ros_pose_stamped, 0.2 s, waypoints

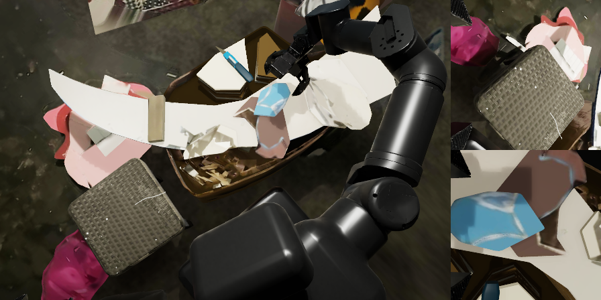R 376 -446 84, -5 31 -95, 99 12 -2, 82. L 310 471 203, 36 -35 -87, -70 -71 -1, 82. Camera 151 -6 1142, 16 -14 -98, -65 -76 0
right_pose: {position: {x: 0.3765, y: -0.4465, z: 0.0838}, orientation: {x: -0.656, y: -0.738, z: -0.100, w: 0.124}}
right_gripper: {position: 0.0824}
left_pose: {position: {x: 0.3099, y: 0.4706, z: 0.2029}, orientation: {x: 0.893, y: -0.369, z: 0.240, w: 0.095}}
left_gripper: {position: 0.0824}

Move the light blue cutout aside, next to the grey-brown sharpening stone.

right_pose: {position: {x: 0.3713, y: -0.4615, z: 0.0657}, orientation: {x: -0.647, y: -0.742, z: -0.111, w: 0.138}}
left_pose: {position: {x: 0.3097, y: 0.4708, z: 0.2029}, orientation: {x: 0.893, y: -0.369, z: 0.239, w: 0.095}}
